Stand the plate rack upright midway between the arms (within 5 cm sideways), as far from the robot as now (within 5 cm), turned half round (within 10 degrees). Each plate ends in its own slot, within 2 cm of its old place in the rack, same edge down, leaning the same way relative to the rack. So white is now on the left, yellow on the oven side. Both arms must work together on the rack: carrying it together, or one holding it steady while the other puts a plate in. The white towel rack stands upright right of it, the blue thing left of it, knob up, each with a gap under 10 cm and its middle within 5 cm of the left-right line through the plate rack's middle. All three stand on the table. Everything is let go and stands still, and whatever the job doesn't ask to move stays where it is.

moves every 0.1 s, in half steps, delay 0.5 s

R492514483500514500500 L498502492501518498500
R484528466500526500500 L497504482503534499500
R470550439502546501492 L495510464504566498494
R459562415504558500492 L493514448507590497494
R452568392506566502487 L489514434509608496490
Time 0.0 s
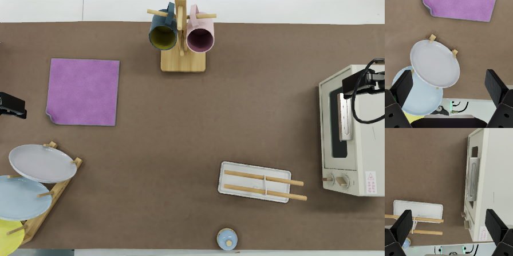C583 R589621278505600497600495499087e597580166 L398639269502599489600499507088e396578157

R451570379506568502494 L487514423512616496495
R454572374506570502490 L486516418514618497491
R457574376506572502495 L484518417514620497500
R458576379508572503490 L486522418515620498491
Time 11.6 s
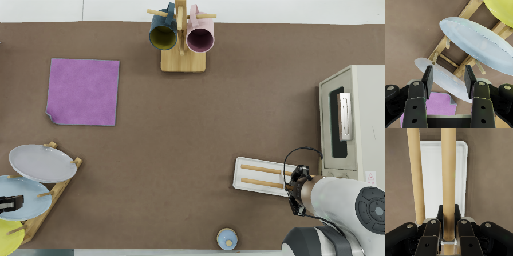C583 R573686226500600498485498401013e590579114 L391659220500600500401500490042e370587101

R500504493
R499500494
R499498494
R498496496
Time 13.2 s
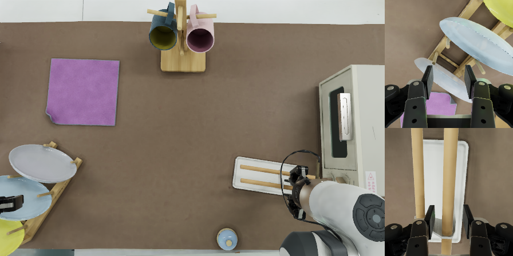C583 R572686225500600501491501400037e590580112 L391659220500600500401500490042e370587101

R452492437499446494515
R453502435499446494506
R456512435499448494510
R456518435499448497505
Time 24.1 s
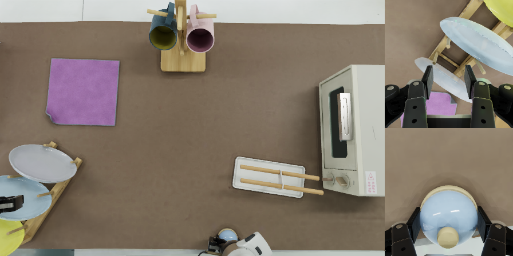C583 R531715180499600500599501483066e600578115 L391659220500600501401500490042e364589102

R499478502500504500490
R496452502500508500490
R470440514500512500490 Le466510512
R447434528503518499490 Le457514516
R437440536506520499490
R430460543505520496490 L505514496
R424482546504518493490 L501526491e457524501
R415500546502518494490 L497540489e455528496
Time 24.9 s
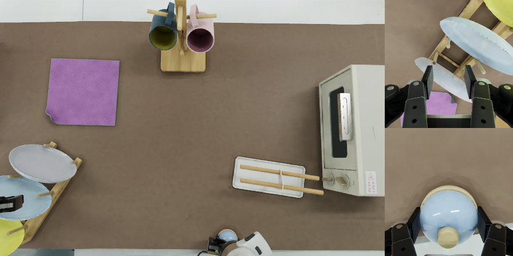C583 R531713179499600498598500482066e600578115 L391659220500600501401500490042e364589103

R430510536499514494490 L503538488
R423512536498514496490 L509550486
R417512542497514498490 L508560491
R406508545498516499490 L506570494507500497500e463526495
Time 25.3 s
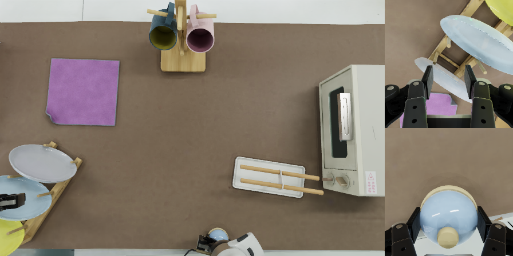C583 R521704183497600500597503475066e599579115 L391660221499600499401499490042e359590106

R421508535498514499490 L508560495505500496500e461526499
R417508535498514499490 L512550496506500494500
R413508537500514500490 L514542497506500494500
R402506540500516500490 L510540499508500495500
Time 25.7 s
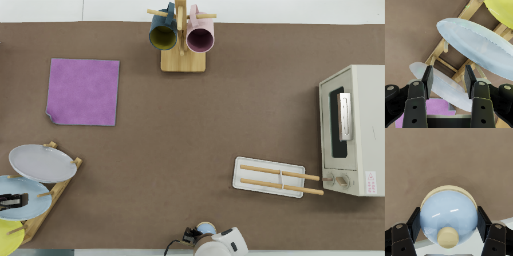C583 R511704188499600500595501469066e591577124 L390665220499600497401498489042e355591107

R417506530499514502490 L508532498508500495500e472524492
R413506530496514502490 L507528500507500497500e471524494
R410506533497514501490 L510524499508500495500
R403502538497516501490 L512524500508500495500
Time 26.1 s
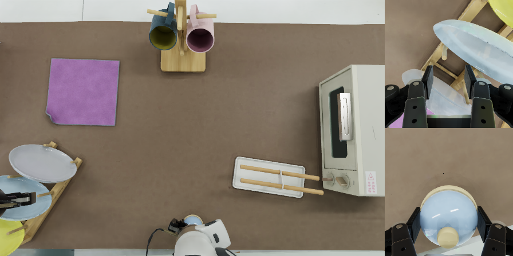C583 R501704194500600500593500464066e585577137 L390674219498600497401498489042e352593109

R416502528497512501490 L511520497508500495500
R411502525497512501490 L508520498508500495500
R409504528497514501490 L508522498508500495500e476522490
R400502532500516500490 L507524500508500495500e475522491
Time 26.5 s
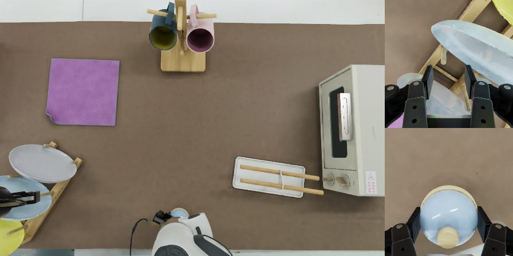C583 R490704199500600501591500458066e581578151 L390678219498600497401497489042e351593110

R416502525500514500490 L510520499506500494500
R412504527500514500490 L513520499506500494500
R409502532500514500490 L513520499508500495500
R400500539501516498490 L510522499508500495500
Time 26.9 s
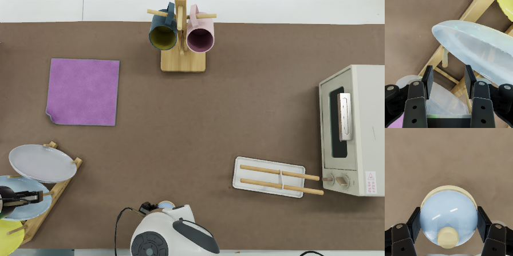C583 R480704204500600500589500454066e577582163 L390680219498600497401498489042e349594111

R415500529501512498490 L510518499508500495500
R410502531500514500490 L508520498506500494500e479520492
R406504533502514501490 L507522500505500496500e478520493
R399500540502516501490 L510524499506500494500
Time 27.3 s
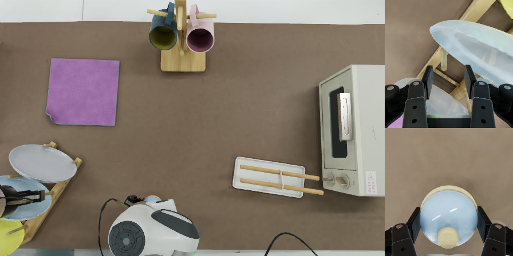C583 R469705208499600499586500449066e572588172 L390683219498600497401498489042e348595112

R415500534503514499490 L512518500508500495500
R419512532503514499490 L513518499508500495500
R425522529503514499490 L510518499508500495500
R429526526502512501490 L510518499508500495500
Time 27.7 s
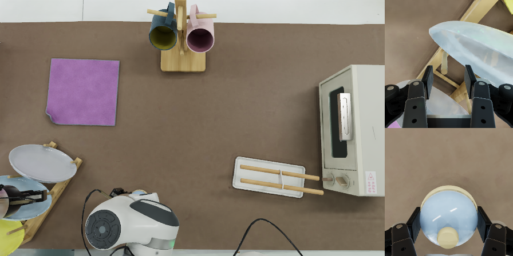C583 R458705213500600499583499445066e565595178 L390685219498600497401498489042e347595112

R436526523502512501490 L508518498506500494500
R451516519504510500490 L508514498506500494500
R464516513504508500490 L507508500505500496490
R474516507504508500490 L509506501507500497490
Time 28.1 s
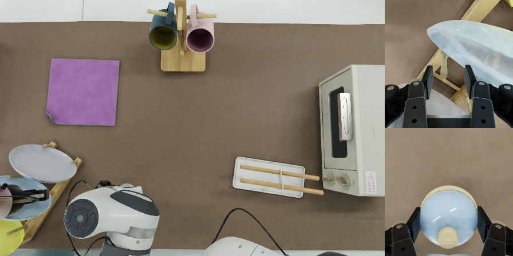C583 R448705217500600498581499441066e558602182 L390688219498600497401497489042e346595113

R482514505504506500490 L509504501507500497491e485518490
R484514507504506500490 L509504501507500497500e483518489
R482514505504506500490 L508504498505500496500
R481514504505506503490 L508500498503500495500
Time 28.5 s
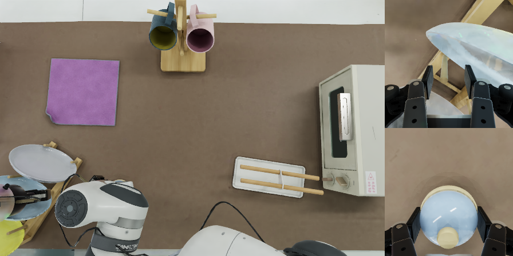C583 R442710220500600498579499439066e552609184 L390690219498600497401498489042e346596113

R481516504505506503490 L504498498
R478512505505506503490
R481506504505506503490 L500500500500500500468
R481502504505506503490 L497500501500500500468
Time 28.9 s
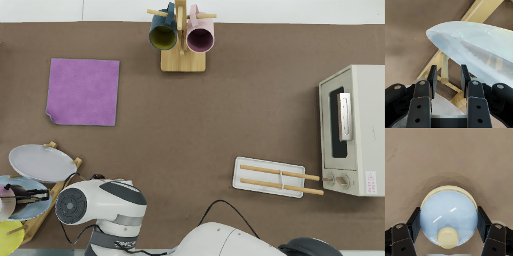C583 R442713220501600497579498438066e550611185 L390691220498600498401498489032e345596113

R481502504505506503490 L497502501499500502469
R481502504505506503490 L497502501499500502486
R481502504505504503490 L497500501499500502491
R482502503505504503490 L497500501499500502491
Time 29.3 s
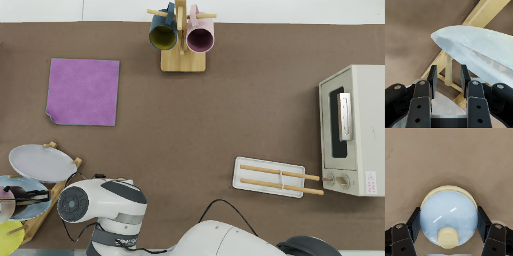C583 R442715220501600497578497438066e550612185 L392690219501600500401501489032e343598112

R482502503 L497500501499500502491
R485502502
R489502503
R492500502
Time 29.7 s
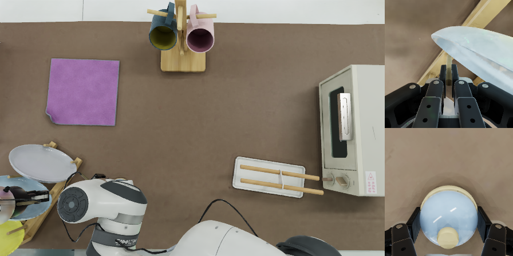C583 R441715220501600498578498437066e550612185 L392690219501600500401501489009e343599112

R494500501
hold
hold
hold
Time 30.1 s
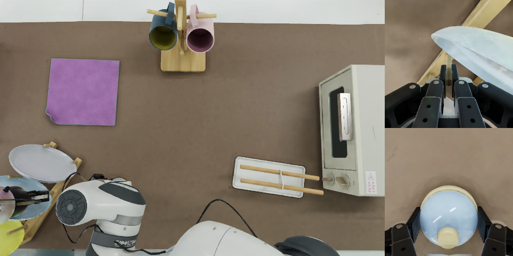C583 R440715220500600499577499436066e549613185 L392690219501600500401501489009e343599112

hold
hold
hold
hold
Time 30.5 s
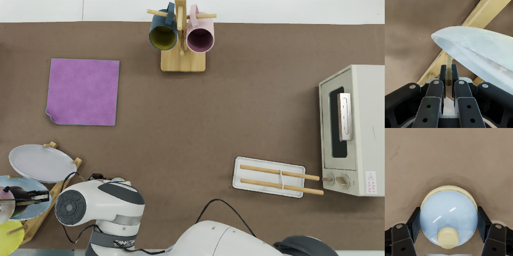C583 R439715221500600500577500436066e549613185 L392690219501600500401501489009e343598112

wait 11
R499498497500500500521
R498496496500500500521
R498496496500500500521
R498496496500500500514
R499480497 L497480501
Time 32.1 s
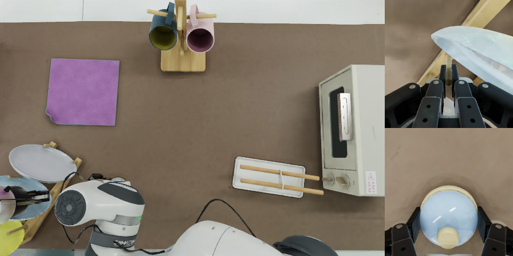C583 R439715221500600500577500436066e549613185 L392690219500600500401500489009e343598112

R501464498 L499460502
R503446499 L502456508500490500491
R508434498 L510454518502480497491
R514426497 L516462524503466495491
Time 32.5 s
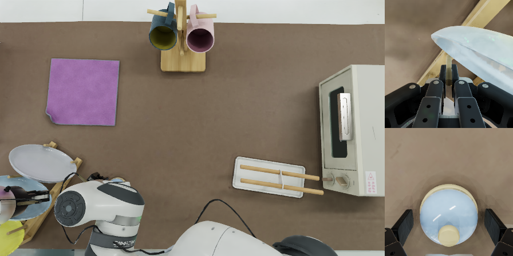C583 R439715220500600500577500436086e549613185 L392690219500600500401500489009e343598112

R518422495 L516470527500456496491
R518420490 L514478530500450496491
R518422486 L513480536503448495491
R518428483494502498500 L510482540503448495491
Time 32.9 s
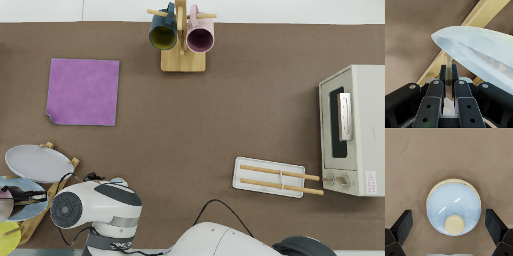C583 R437712221498600500577501436087e549613185 L390688219498600499401498487009e344598112

R517436480493506500500 L508482540503446495491
R516446479490516505494 L504484538503446495491
R517452477488526511494 L502484539506444494491
R518456478485534516490 L498484537506444494491
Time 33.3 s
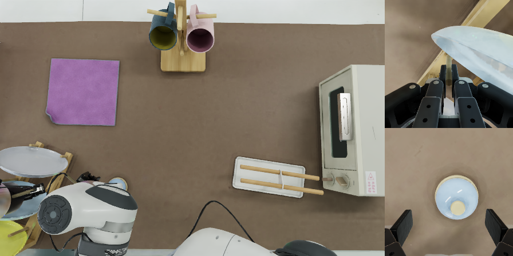C583 R436702222498600502576502436087e550611183 L390686222498600498406497466009e347595114

R522460481486538519500 L498484534506444494491
R528464478486540519491 L494482532504444493491
R532466475487542518495 L494482532504444493491
R533466471487542518491 L491482532506444494491
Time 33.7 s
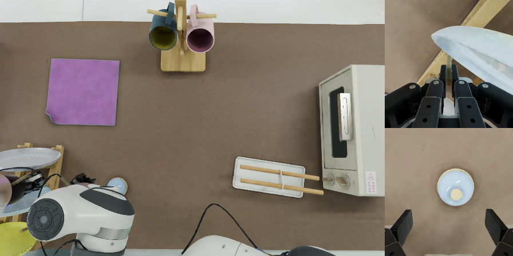C583 R435695221497600501575503433087e551608182 L390686226497600498416496445009e351591118

R533466471487542518500 L491482532506444494491
R533470471487542518492 L491484530506444494491
R535472475487542518495 L492484528507444493491
R534478476488544519491 L490484527507442493491
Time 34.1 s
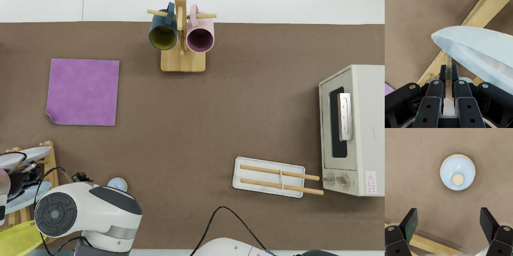C583 R432689220485599495558505419074e555604181 L389686230497600498437496422009e356586121

R533482478488544519495 L490484524507442493491
R532486480489542517492 L488482523505444492491
R533490481488542516500 L488482523505444492491
R528494482491532511495 L489482521507444493491
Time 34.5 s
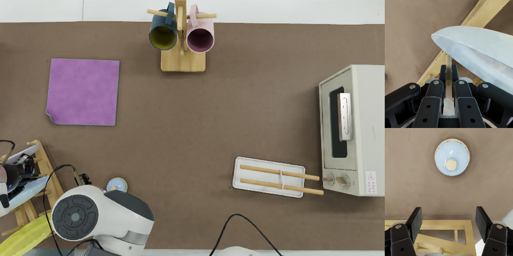C583 R431684217473596493539505408066e559599179 L386686233497600498461497408009e361584123

R522498483493524507500 L487482520506442494491
R514506485496514502500 L489482517506442494491
R509512486497510501500 L490482515507446493491
R507512488498506499500 L495482516507460493491
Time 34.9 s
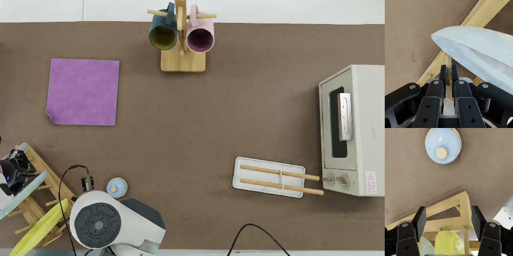C583 R429682215461592495519503402057e563594176 L384686235497600498488497401009e365582124

R504516493 L496482514507464493491
R503522499 L499482513508468491491
R501524503e487500487 L499482513508468491491
R498524506e485502486 L500482512508470491491
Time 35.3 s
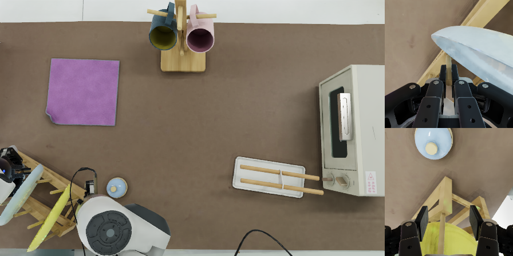C583 R428682213456590496508500400054e564593174 L381686236496600497516498401009e368581125

R500516504 L498482511507464493491
R501506503 L496482510509456494491
R504500505 L496482510509456494491
R505500508 L497482508510458492491
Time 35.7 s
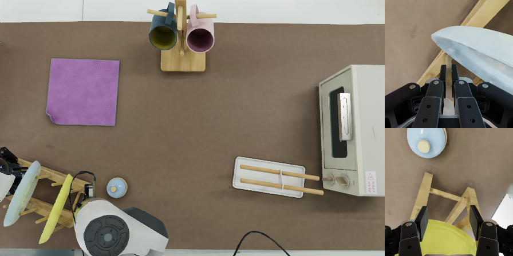C583 R427683211456590496507499400054e563593174 L379686236496600497533498406009e370580126

R505500508 L500484507508468491491
R506500506 L503484507508474491491
R503498502 L506484509508482491491
R503498499e499494487 L508484510508488491491
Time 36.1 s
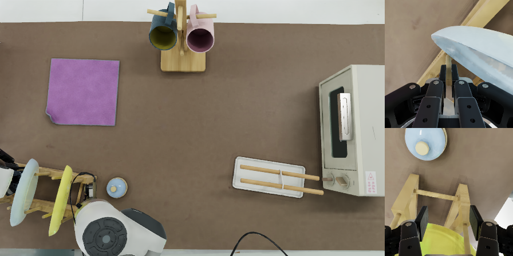C583 R427686211457590497507500400054e561594173 L378686236496600497549499413009e371579126

R504498498e499494487 L508484510508492491491
R504496498 L508484510508494491491
R507494497 L508484510508496491491
R507492500 L505484508508496491491
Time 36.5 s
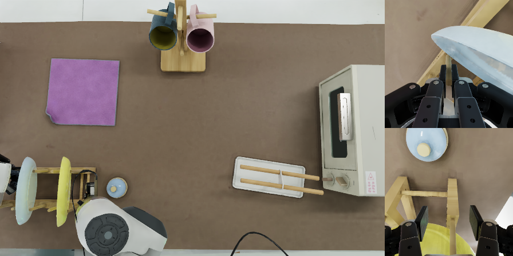C583 R427686212457590497505499400054e561594173 L376686236496600496561500421009e372579125

R509494501 L505488503506498494491
R509500501 L503490499503502495491
R508504498 L504492498
R508506495 L505492496
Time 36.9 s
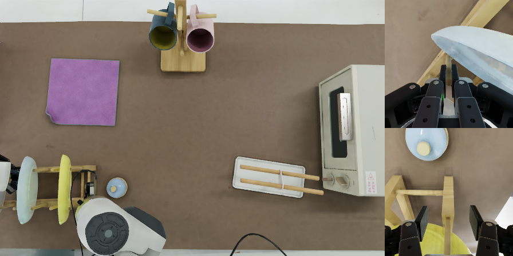C583 R426686212456590496506499400054e560594172 L377686236497600497564500423009e373579125

R508506495 L505494496
R506504494 L503496495
R505502496 L503500495
R504500498 L502502494
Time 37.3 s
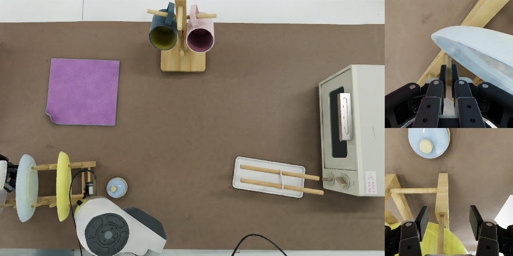C583 R426685213456590497506500400054e560594171 L377685238499600499566500425009e373579124

L502504494
L502504494
L502504494
L500502496
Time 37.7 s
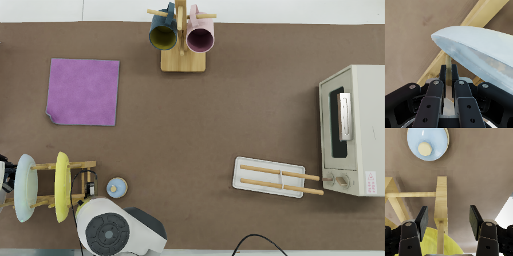C583 R427686212456590497506499400054e560594171 L377684238500600501565501424009e373579124

hold
hold
hold
hold
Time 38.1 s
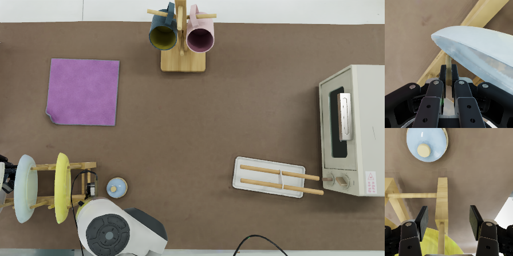C583 R427686212457590497506499400054e560593171 L377684237500600500564500423009e373579123

hold
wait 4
R487510501
R475522503
R461534502
